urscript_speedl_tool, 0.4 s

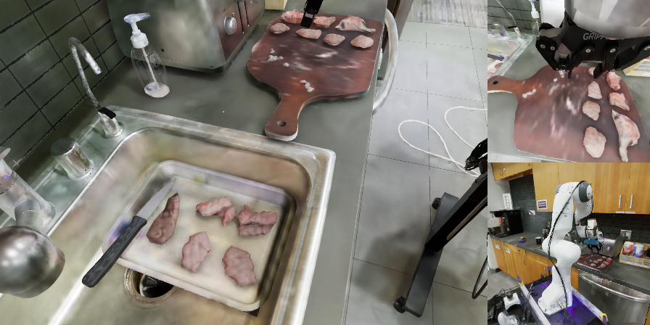R 118 323 665, -22 97 11, 23 -6 97, 57. Camera 422, -5 78 63, 100 7 0

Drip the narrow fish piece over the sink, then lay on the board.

speedl(in_tool([0.032, -0.143, 0.011, 0.04, -0.04, -0.15]), a=5)
rq_move(90)
